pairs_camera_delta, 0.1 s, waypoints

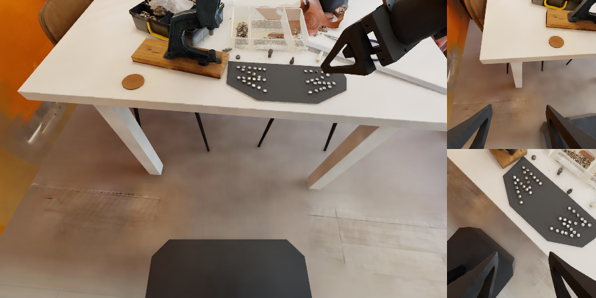R 194 -151 331, -35 6 94, 77 -55 32, 60. L -429 -65 271, 13 -29 95, 99 14 -9, 64. Base. Camera 383, 0 -50 -87

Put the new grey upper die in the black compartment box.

R: position x=+0 y=+0 z=+1 rotation rx=+0.0 ry=+0.2 rz=+0.6 grip=+1 | L: position x=+0 y=+0 z=+0 rotation rx=+0.4 ry=-0.1 rz=-0.2 grip=-1 | base forward=+15 left=-3 turn_left=+0.3
